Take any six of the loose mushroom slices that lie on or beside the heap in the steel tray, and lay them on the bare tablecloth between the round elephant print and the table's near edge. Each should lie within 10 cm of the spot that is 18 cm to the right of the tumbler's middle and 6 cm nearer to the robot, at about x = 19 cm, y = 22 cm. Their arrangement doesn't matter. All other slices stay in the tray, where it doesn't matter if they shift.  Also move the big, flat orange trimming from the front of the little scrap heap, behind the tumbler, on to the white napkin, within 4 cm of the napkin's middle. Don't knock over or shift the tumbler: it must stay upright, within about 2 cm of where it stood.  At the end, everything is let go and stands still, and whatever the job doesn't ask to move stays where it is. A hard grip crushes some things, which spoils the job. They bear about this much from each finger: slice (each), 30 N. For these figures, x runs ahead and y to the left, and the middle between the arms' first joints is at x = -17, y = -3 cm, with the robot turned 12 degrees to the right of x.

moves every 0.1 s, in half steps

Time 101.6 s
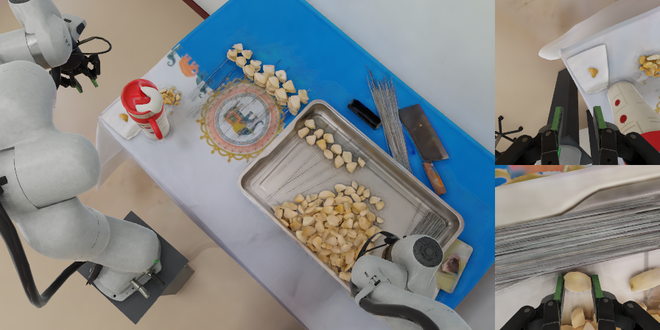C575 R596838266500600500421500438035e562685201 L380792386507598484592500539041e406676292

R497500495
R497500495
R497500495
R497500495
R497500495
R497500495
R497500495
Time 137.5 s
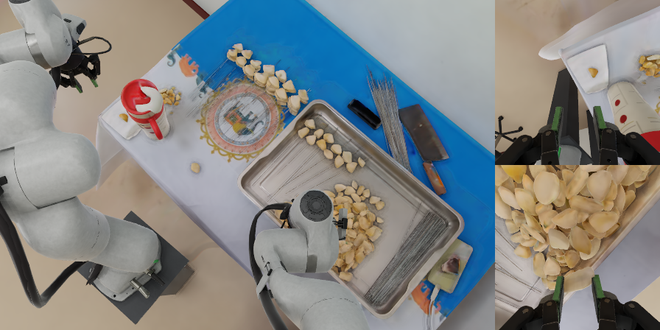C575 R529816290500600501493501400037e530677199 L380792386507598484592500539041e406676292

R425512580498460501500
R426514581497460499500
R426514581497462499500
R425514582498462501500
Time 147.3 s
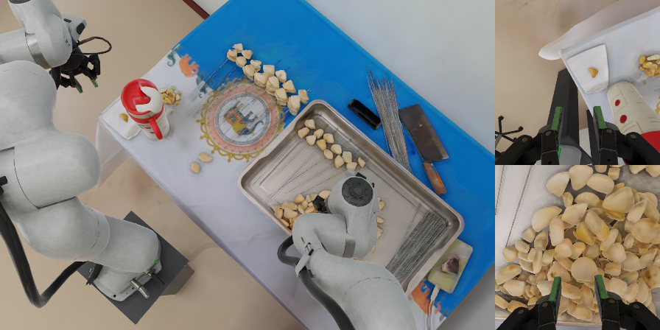C575 R556821295502600498583498445044e543681206 L380792386507598484592500539041e406676292

R507498514503494505500
R506498517503494505500
R505500518505494504500
R503500519505494504500
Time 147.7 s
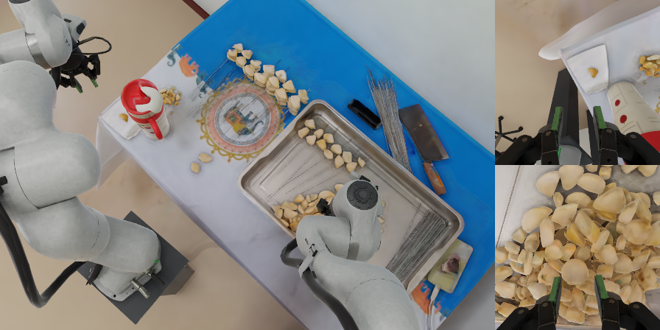C575 R559822293502600498584498445044e543681206 L380792386507598484592500539041e406676292

R501500521505494504500
R498498523502494503500
R496496527502494503500
R492494529502494503500
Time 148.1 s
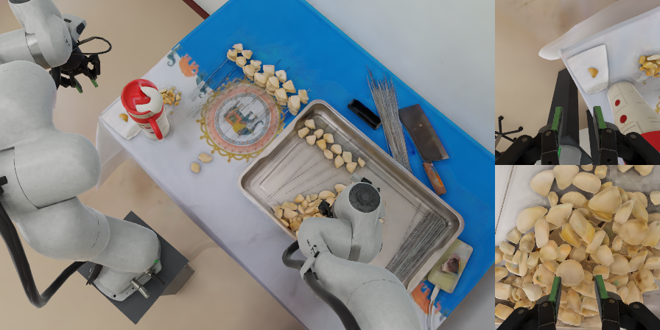C575 R560822292502600498584498445044e543681206 L380792386507598484592500539041e406676292

R492494529502494503500
R492494529502494503500
R492494529502494503500
R492494529502496503500
R491496527
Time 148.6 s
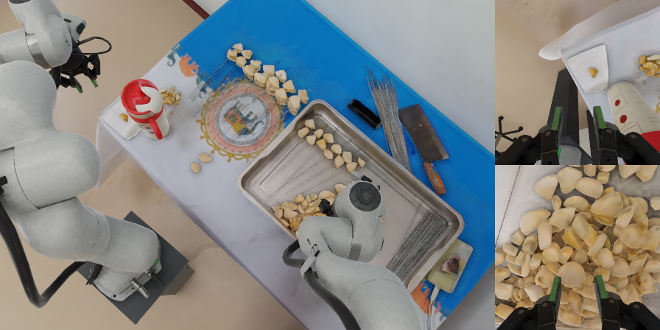C575 R560821294502600500585498447044e544681206 L380792386507598484592500539041e406676292

R489500519
R490502511
R492502503
R496502498
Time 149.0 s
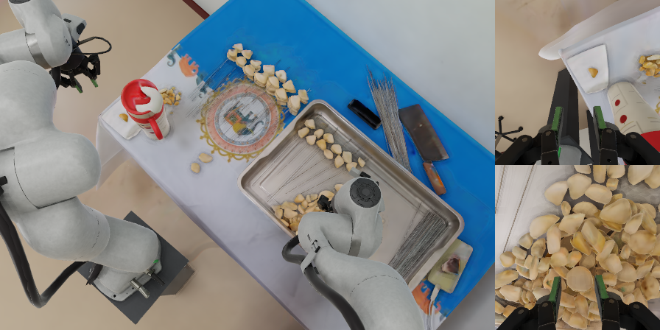C575 R559822296500600500585500447044e545682207 L380792386507598484592500539041e406676292

R499500496
R501498494
R499496496
R501496497
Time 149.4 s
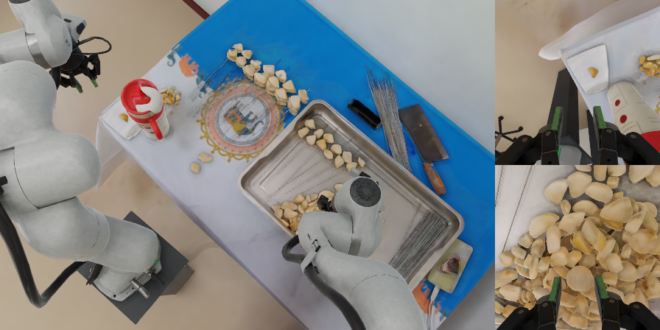C575 R559822296500600500585500447044e545682208 L380792386507598484592500539041e406676292

R501496497
R502496496
R502496496
R502496496
R503496498
R503498498
R502498496
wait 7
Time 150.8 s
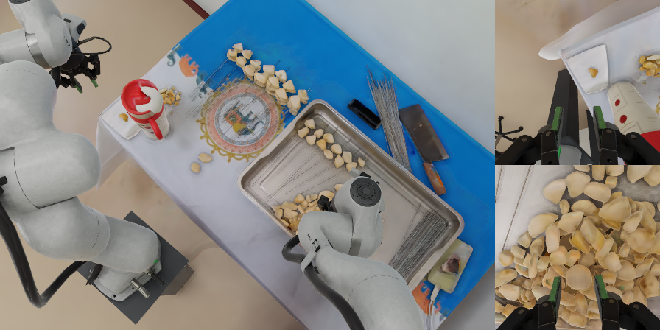C575 R559822296500600499585500447044e545681207 L380792386507598484592500539041e406676292

hold
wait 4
R500506500
R500512500503500501500
R500514500
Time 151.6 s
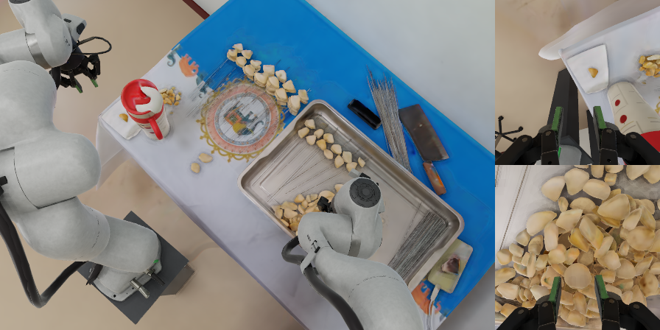C575 R559822295500600499585499447044e544681207 L380792386507598484592500539041e406676292

R500518500
R501522502
R501522504
R500524507
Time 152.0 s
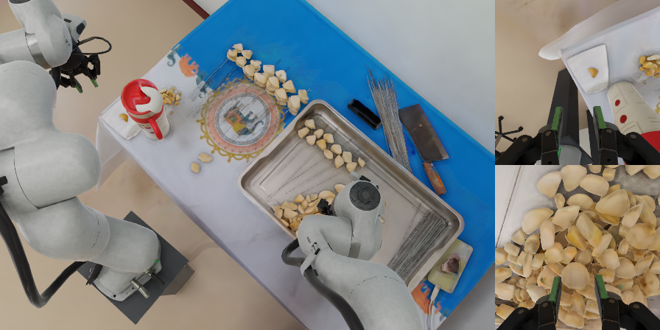C575 R559823294500600499585499447044e544681207 L380792386507598484592500539041e406676292

R501528509
R500528512
R500528512
R502526511
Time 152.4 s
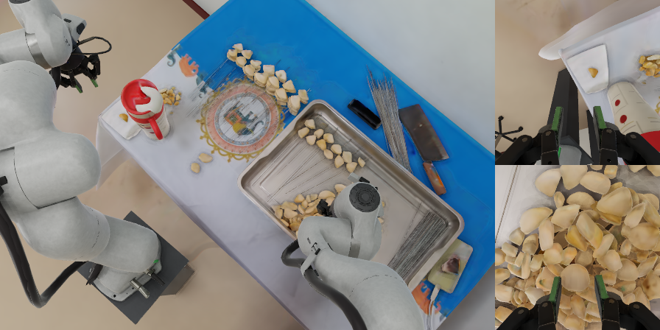C575 R559825293499600499584500446044e545682208 L380792386507598484592500539041e406676292

R502524511
R502524511
R502524511
R500524512
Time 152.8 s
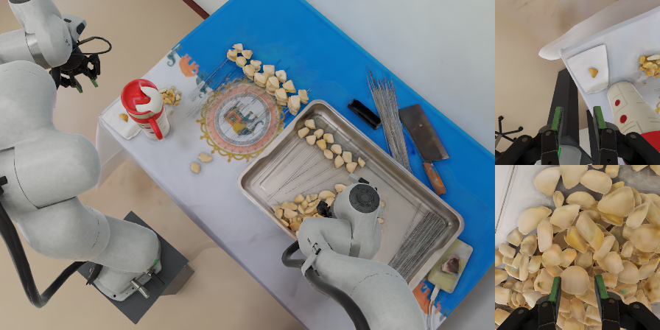C575 R559827293499600499585500447044e546682209 L380792386507598484592500539041e406676292

R500524512
R502522513
R502518513
R502516513
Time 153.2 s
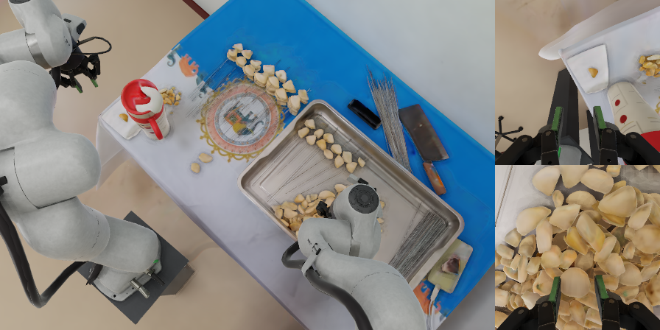C575 R559828293499600499585500447044e546683210 L380792386507598484592500539041e406676292

R502514513
R502514513
R500512512
R501510509
